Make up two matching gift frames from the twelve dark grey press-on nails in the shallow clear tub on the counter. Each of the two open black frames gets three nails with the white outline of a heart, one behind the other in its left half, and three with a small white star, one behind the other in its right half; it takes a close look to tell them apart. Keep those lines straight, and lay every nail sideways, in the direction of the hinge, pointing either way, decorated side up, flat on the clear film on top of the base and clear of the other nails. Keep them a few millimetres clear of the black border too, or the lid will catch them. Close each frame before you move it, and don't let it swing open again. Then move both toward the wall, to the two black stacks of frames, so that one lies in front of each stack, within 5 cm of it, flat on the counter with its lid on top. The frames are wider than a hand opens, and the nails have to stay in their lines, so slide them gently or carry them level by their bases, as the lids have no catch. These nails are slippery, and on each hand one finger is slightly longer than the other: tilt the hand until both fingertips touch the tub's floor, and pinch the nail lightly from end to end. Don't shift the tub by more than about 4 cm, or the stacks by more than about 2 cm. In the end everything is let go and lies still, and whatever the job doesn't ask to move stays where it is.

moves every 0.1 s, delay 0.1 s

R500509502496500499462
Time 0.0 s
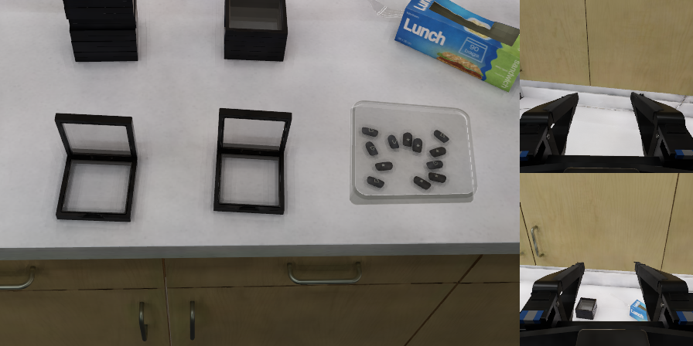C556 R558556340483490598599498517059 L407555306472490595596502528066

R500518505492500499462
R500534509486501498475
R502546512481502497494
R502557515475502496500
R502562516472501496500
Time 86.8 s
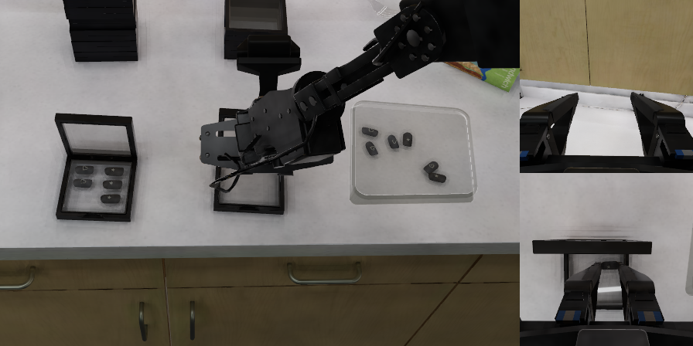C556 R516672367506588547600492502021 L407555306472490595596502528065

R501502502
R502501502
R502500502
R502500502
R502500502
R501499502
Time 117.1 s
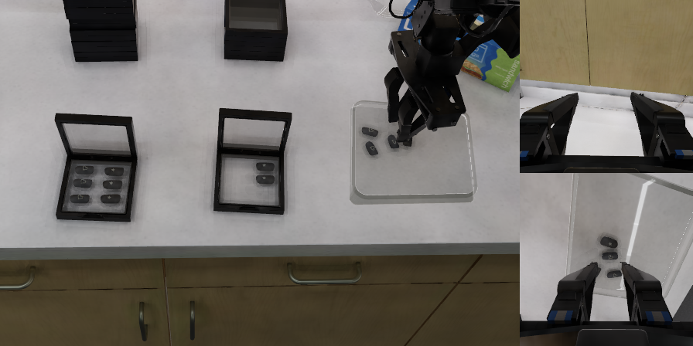C556 R561671382500600493521493403030 L407555306472490595596502528065

R501511497
R501512497
R501512497
R501511498
R501511498
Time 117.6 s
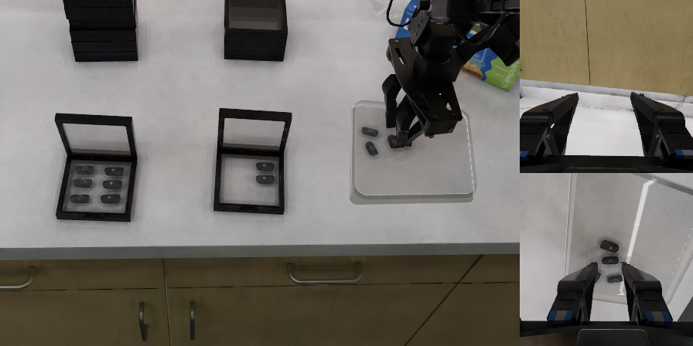C556 R561674381500600493522493403030 L407555306472490595596502528065

R501510497
R501508496
R501506497499500500485
R501505497499500500485
R501505496499500500491
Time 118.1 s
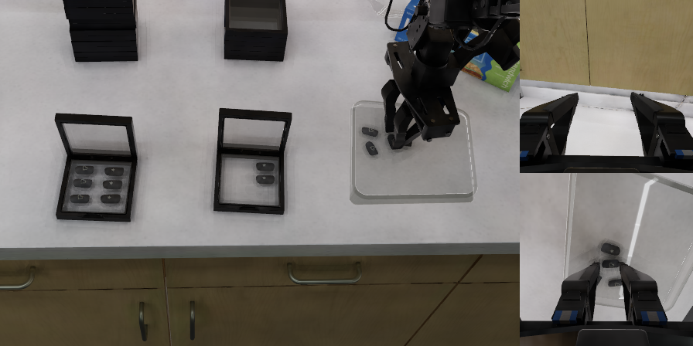C556 R561676382500600493522493403018 L407555306472490595596502528065

R501505496
R501505495
R501504496
R501504496
R501504495
R501504496
R501504496
R501504496
R501504496
R501504496
R501504496
R501503496498500500514
R501502496498500500514
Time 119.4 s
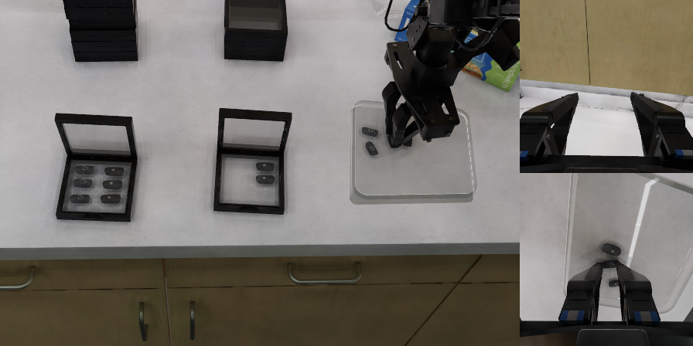C556 R561676382500600494522494403025 L407555306472490595596502528065

R501502496499500500509
R501501498
R501492498
R501482500
R500471502
R500460506
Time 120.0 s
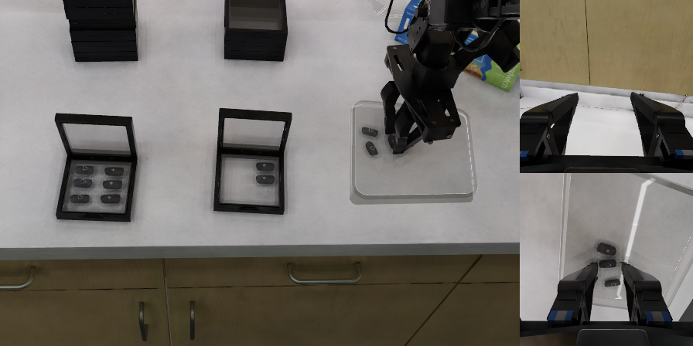C556 R561674380501600491522491403030 L407555306472490595596502528065

R500466508
R500478507
R500487505
R500488505
R500488505
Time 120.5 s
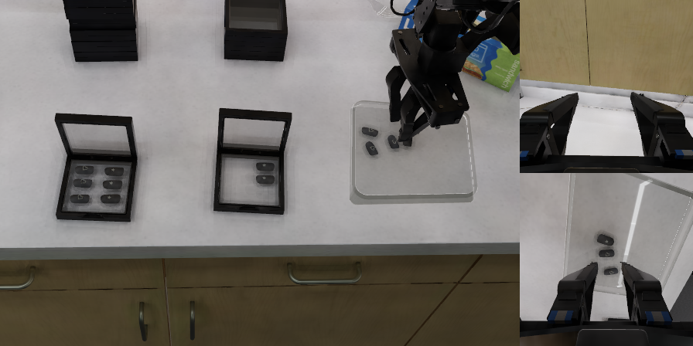C556 R561668380501600491522491403030 L407555306472490595596502528065

R500488505
R500491504
R500495502
R500498502
R500498501
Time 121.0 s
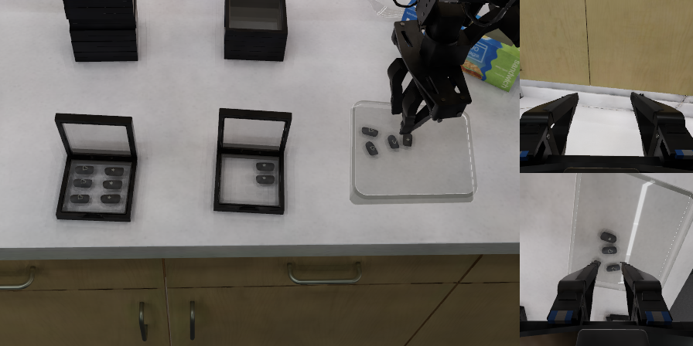C556 R561666381500600493522493403030 L407555306472490595596502528065

hold
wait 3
R501506500
R500512499498500500500
R500515498
R500517498
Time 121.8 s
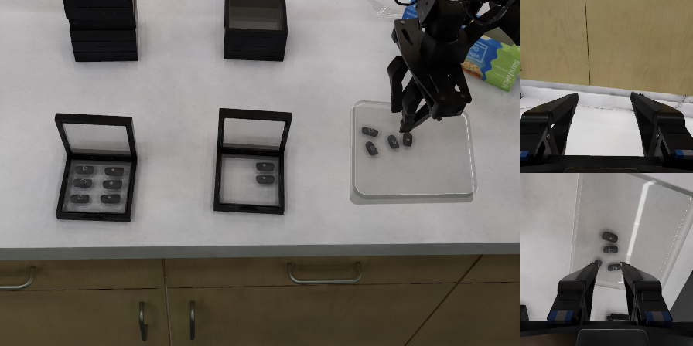C556 R561666382500600493522493403030 L407555306472490595596502528065

R500515498
R501511499
R501509499
R501508499
R501508499
R501509499
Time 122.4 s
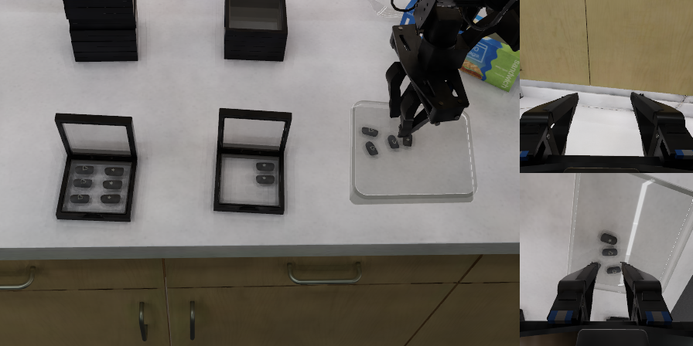C556 R561669381500600492522492403030 L407555306472490595596502528065

R500507500
R500504500
R500502500
hold
hold
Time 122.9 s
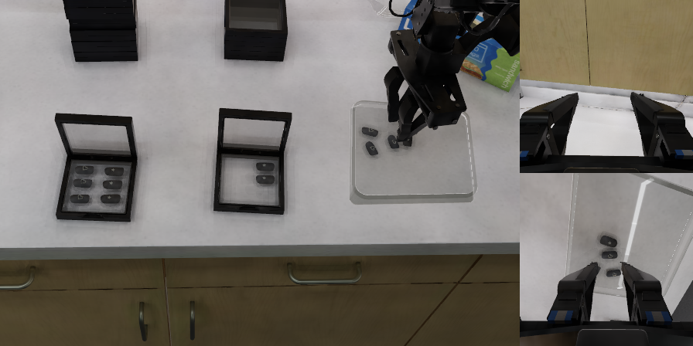C556 R561670381500600491522491403030 L407555306472490595596502528065

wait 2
R501505498500499500500
R502509498
R502510497500498499500
R502509497
R502509497
R502509497
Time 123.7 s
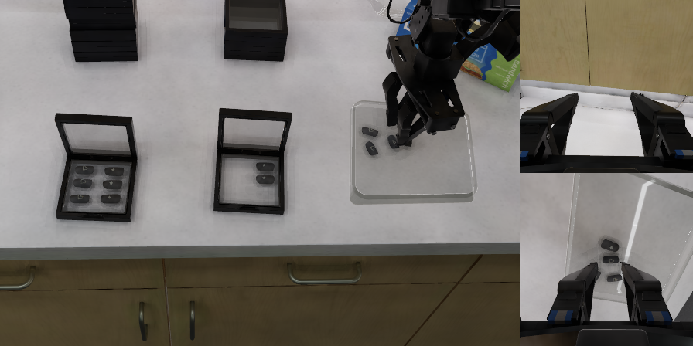C556 R561673381501600492524492403030 L407555306472490595596502528065

R501509498
R500508499
R501506499
R501504499
R500504498499500500485
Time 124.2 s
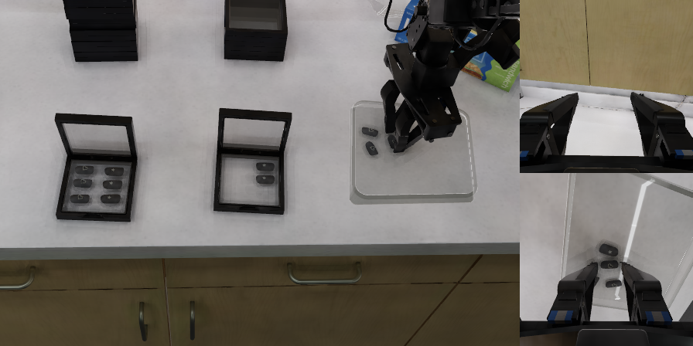C556 R561676381501600492524492403027 L407555306472490595596502528065

R501504498499500500485
R501504496499500500491
R501503496
R501503496
R501503496
R501503496499500500506
R501503496
R501502497
R501502497
R501502497
R501502497
R501502497
R501502497
R501491498
R501480500
R492471494500494496500
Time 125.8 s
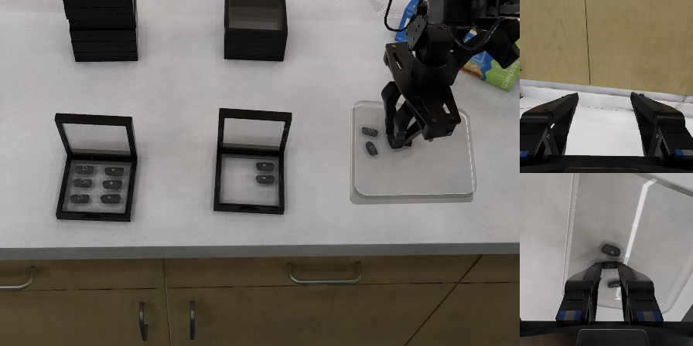C556 R561676380501600490524490403020 L407555306472490595596502528065

R483462491502488493500
R469467486505478490500
R459477479506472489500
R457486475506470489500
R459487476507470490500
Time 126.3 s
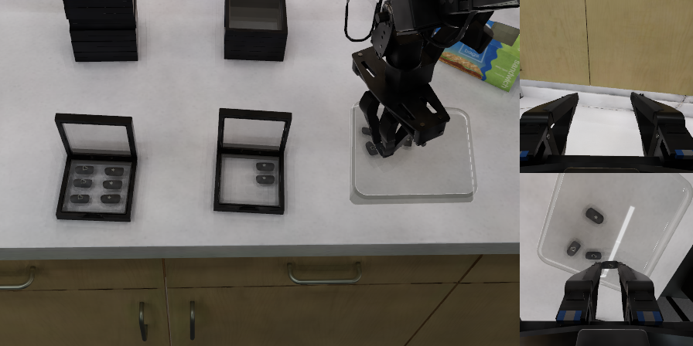C556 R551669370518598494551486415020 L407555306472490595596502528065

R461488477508469491500
R460488478508469492500
R459489483509468494500
R457490486509468496500
R454490492510468498500
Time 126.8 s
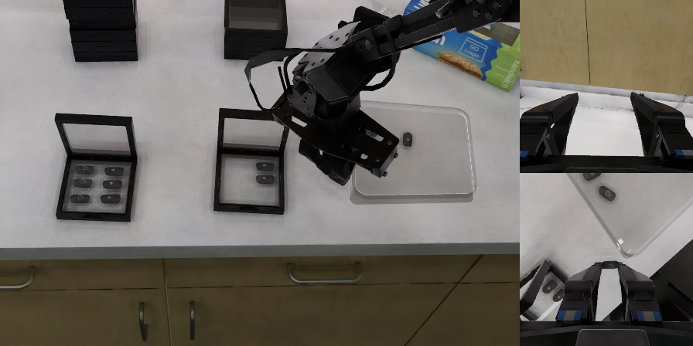C556 R534668359528595517585484450020 L407555306472490595596502528065

R451490497511469499500
R446490507512470502500
R441490514513470504500
R447494519512474505500
R454499521510479504500
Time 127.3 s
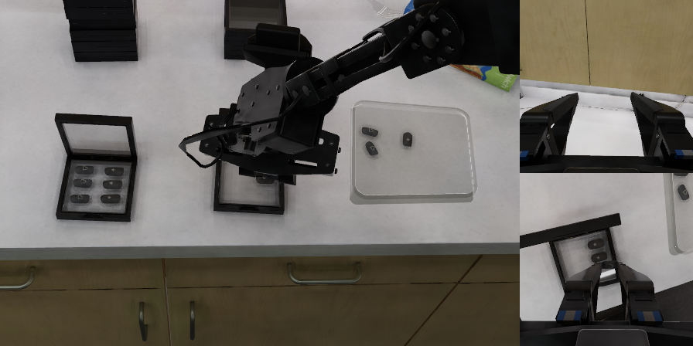C556 R513667362513590541599490489020 L407555306472490595596502528065

R471505517507487503500
R483509514504494502500
R490507510502497502500
R492504509
R494500507
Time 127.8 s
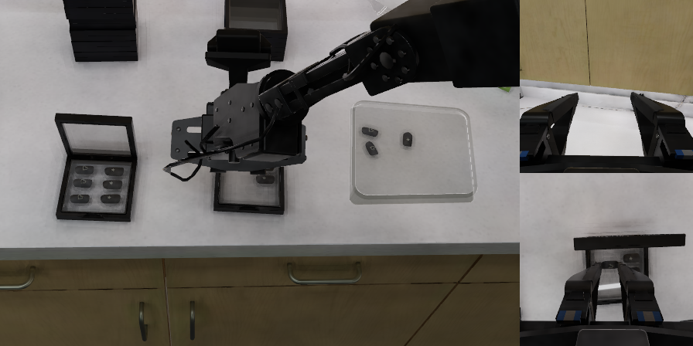C556 R508671366508589545600492498020 L407555306472490595596502528065

R496498506
R497497505
R497496505
R497496505
R497497505
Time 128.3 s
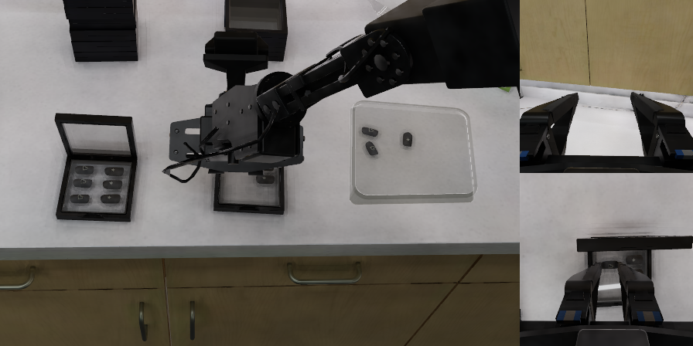C556 R507671366507589545600492498020 L407555306472490595596502528065

R498497504
R499498503
R500498502
hold
hold
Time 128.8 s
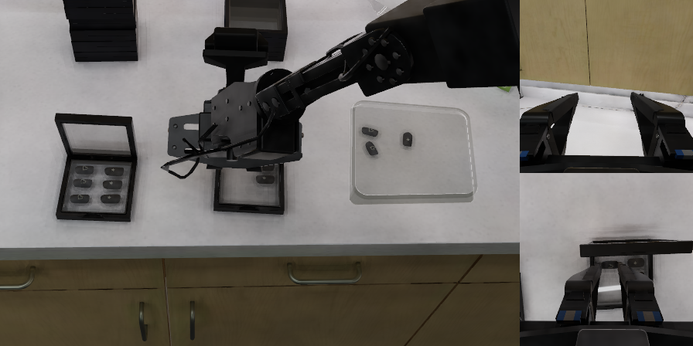C556 R507671367507588546600493498020 L407555306472490595596502528065

hold
R499501501
R499504501
R500506500
R500506500
R500505499
R501503499
R501503499
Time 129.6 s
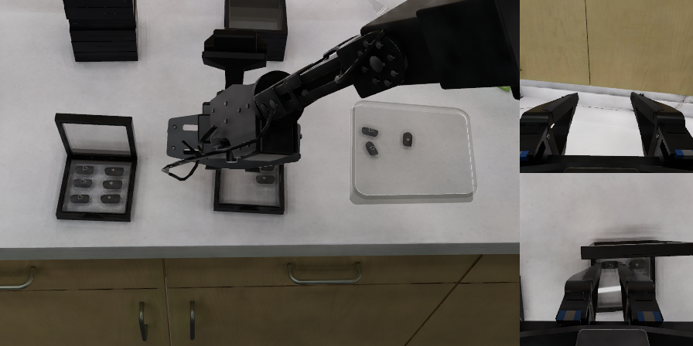C556 R506672368507588546600493498020 L407555306472490595596502528065

R501503499
R501502499
hold
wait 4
R500500500500500500514
R500500500500500500507
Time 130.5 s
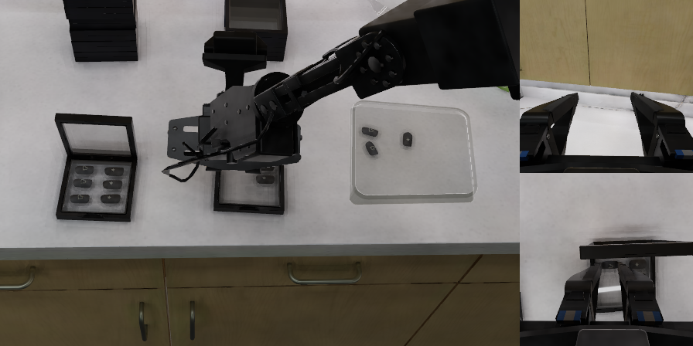C556 R507672367507588546600493498024 L407555306472490595596502528065

hold
hold
hold
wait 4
R500491495
R500483490500500499500
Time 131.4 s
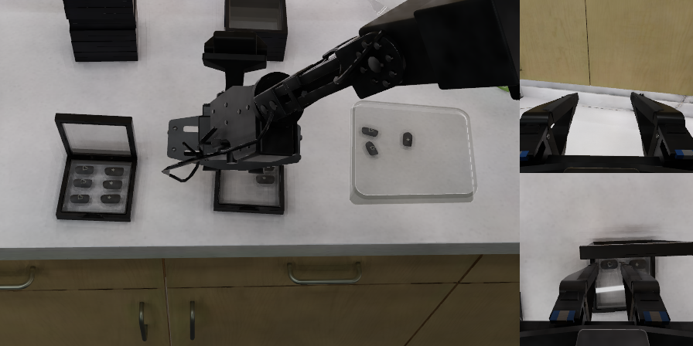C556 R507672367508589545600493497028 L407555306472490595596502528065

R511477487497492493500
R520474487494484487500
R529481489491481485500
R536488493489481485500
R540492498487482486500
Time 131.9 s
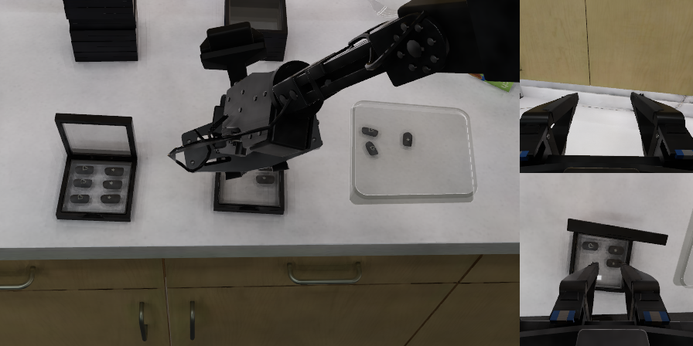C556 R518667362516592536593474526028 L407555306472490595596502528065

R540493500487482488500
R537492503487482490500
R536493505487482492500
R534493508487482495500
R533492513488483497500
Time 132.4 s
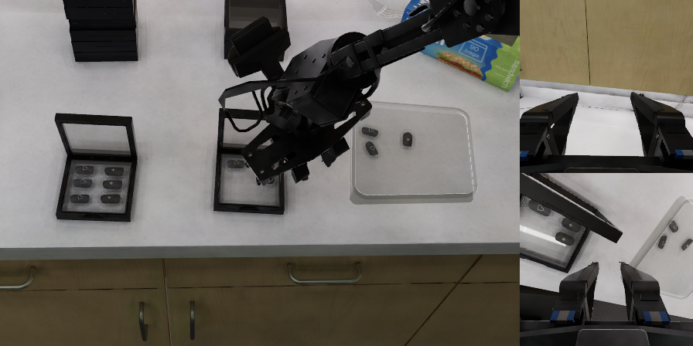C556 R535667363522595522575469558028 L407555306472490595596502528065

R531491518489483499500
R531491520490483500500
R530493521491482502500
R530495522491482504500
R530497522492481505500
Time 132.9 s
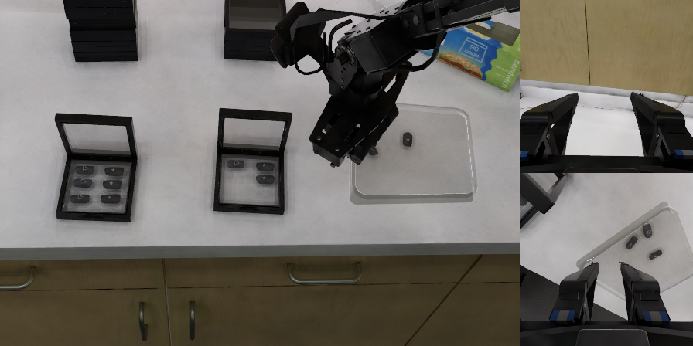C556 R549664371517598511553481583028 L407555306472490595596502528065

R531500521492481506500
R531500521494480507500
R531500521495480508500
R525507519497483507500
R520514517498486507500
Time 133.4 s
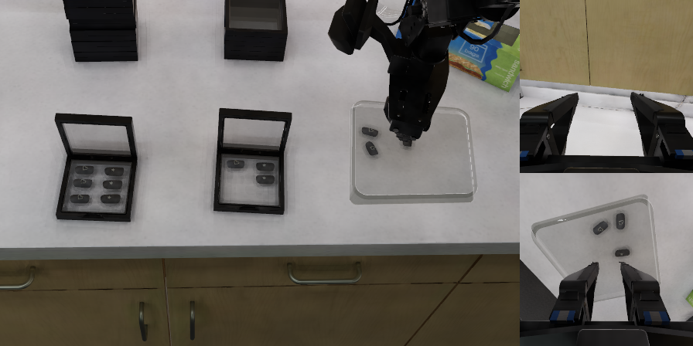C556 R564665380505600505523494597028 L407555306472490595596502528065

R509516511499492504500
R501514507500497502500
R497508504
R496503503
R495501502
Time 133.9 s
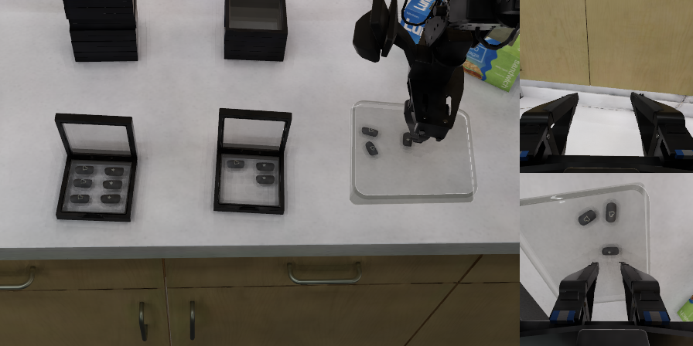C556 R567670382502600504517496598028 L407555306472490595596502528065

R495500502
R495500501
R495499502
R496499501
R497499501
R498499501
R498499501
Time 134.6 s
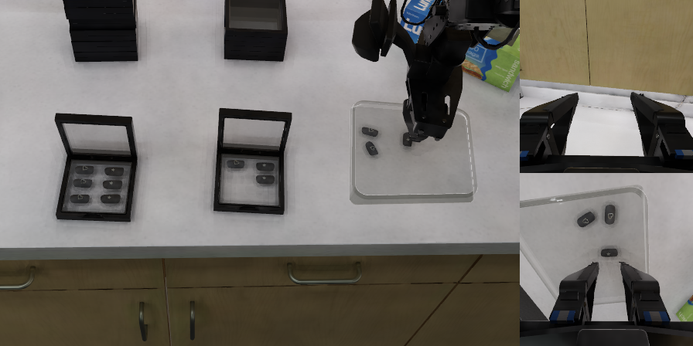C556 R567670383501600505517495598028 L407555306472490595596502528065

hold
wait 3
R499505499
R497509500
R497510499
R497510500
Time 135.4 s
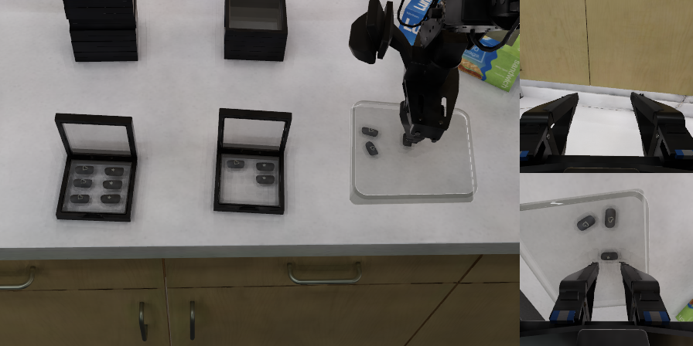C556 R566672383501600505516495599028 L407555306472490595596502528065

R499510499
R500509499
R500508499
R500508500
R500507499
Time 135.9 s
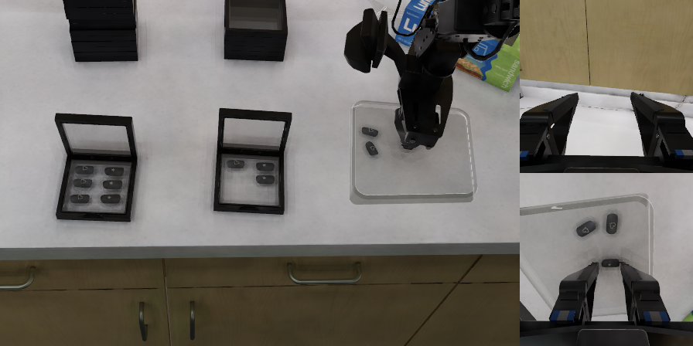C556 R565676383501600505516495599028 L407555306472490595596502528065

R500506499
R500504499500501500489
R500504498500501500489
R500504498500501500493
R500504498500501500495
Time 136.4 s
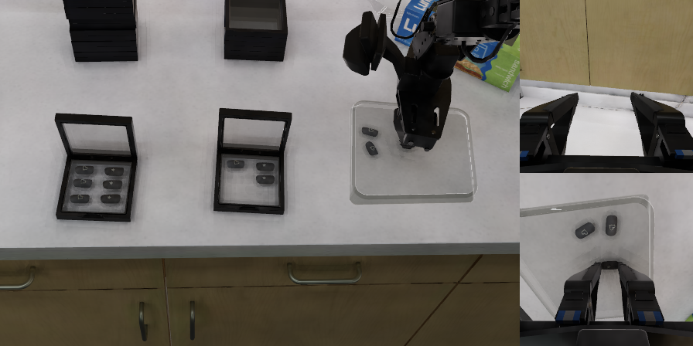C556 R565676383501600505516494599021 L407555306472490595596502528065

R500504497
R500503497
R500503496499501500506
R500503496
R500503496
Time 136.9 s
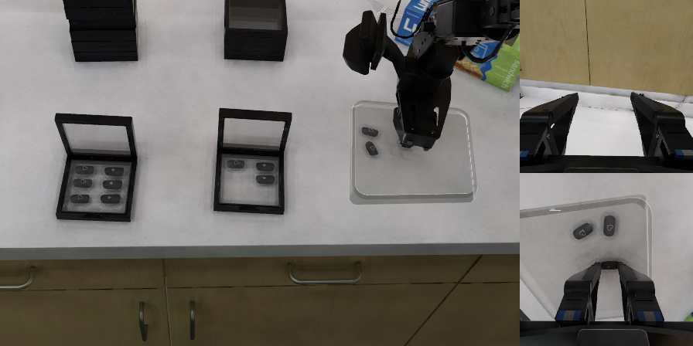C556 R565676384501600506517494598021 L407555306472490595596502528065

R500503496
R500503496
R500503497
R500503496
R500503496
R500492496
R500481496
R494471493500506498500
R487462493502511496500
R479469492505515493500
R474480490507517492500
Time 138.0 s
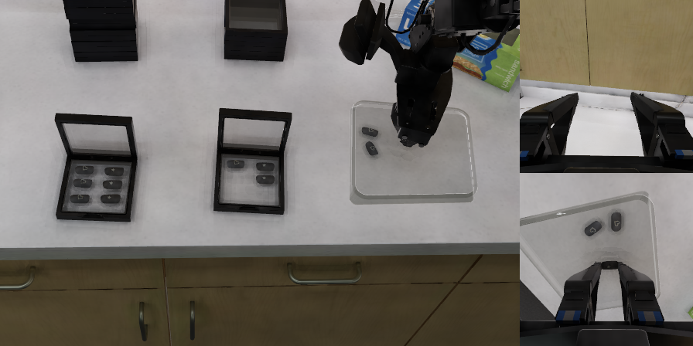C556 R562669379507600504531494595021 L407555306472490595596502528065

R474487489509518493500
R474489490510517493500
R476489490511518495500
R476490490512517496500
R475489490513516498500
